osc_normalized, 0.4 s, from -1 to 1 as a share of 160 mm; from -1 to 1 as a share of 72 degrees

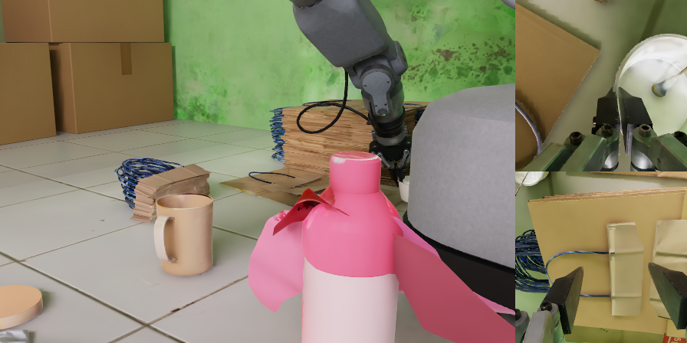R 485 -203 262, -17 -14 -98, 95 24 -20, 58. L 287 -114 35, 17 -50 -85, -81 -57 18, 3. Camera -418 817 325, 77 -60 -23, -62 -79 0

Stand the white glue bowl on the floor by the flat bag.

[0.000, 0.000, 0.000, 0.000, 0.000, 0.000, -0.14, 0.001, 0.000, 0.000, 0.005, -0.002, 0.003, 0.40]
